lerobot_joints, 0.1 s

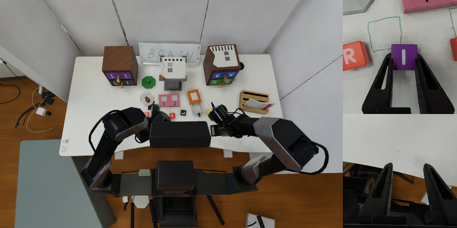R joints 37 91 -33 16 -9 31, 192 -218 107, 19 2 -98, 7 -100 -1, 42. L joints -51 129 -37 -38 31 -33, 292 80 18, 63 -8 -77, -14 -99 -1, 29. Camera -10 8 983, 32 0 -95, -2 -100 0
{"right_j1.pos": 36.7, "right_j2.pos": 91.3, "right_j3.pos": -33.1, "right_j4.pos": 16.4, "right_j5.pos": -9.2, "right_j6.pos": 31.4, "right_grip.pos": 43, "left_j1.pos": -50.9, "left_j2.pos": 129.2, "left_j3.pos": -37.3, "left_j4.pos": -37.5, "left_j5.pos": 30.7, "left_j6.pos": -33.2, "left_grip.pos": 30}

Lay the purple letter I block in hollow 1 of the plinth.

{"right_j1.pos": 36.7, "right_j2.pos": 91.3, "right_j3.pos": -33.1, "right_j4.pos": 16.4, "right_j5.pos": -9.2, "right_j6.pos": 31.4, "right_grip.pos": 43, "left_j1.pos": -50.1, "left_j2.pos": 125.5, "left_j3.pos": -47.1, "left_j4.pos": -23.2, "left_j5.pos": 31.4, "left_j6.pos": -34.8, "left_grip.pos": 0}
